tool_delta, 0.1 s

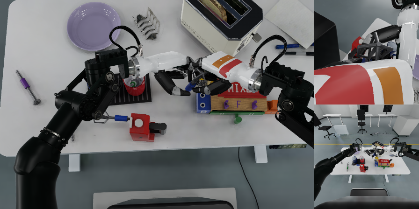R 88 781 264, -76 60 -27, -48 -23 84, 16, tips -50 111 194, -57 151 212, -55 106 159, -75 108 152, -96 111 146. L 93 795 261, 78 15 -61, 60 11 79, 31, tips 34 110 188, 39 174 197, 42 129 142, 58 138 132, 77 146 123. Camera 1075, 0 97 26, 100 0 0

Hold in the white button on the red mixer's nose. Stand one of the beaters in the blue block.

R500500500500500500486t500499500 L501500486500500500506t500501500i500499500r500500500
